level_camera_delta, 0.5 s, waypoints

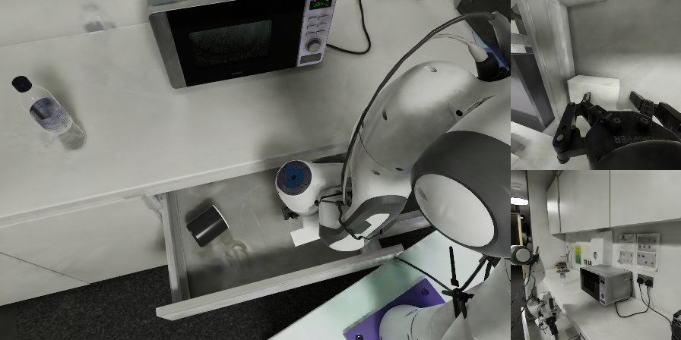R 154 881 330, 25 95 16, -93 29 -24, 88. Camera 1118, -1 89 46, 100 1 0

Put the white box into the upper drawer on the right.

R528499411479504496499
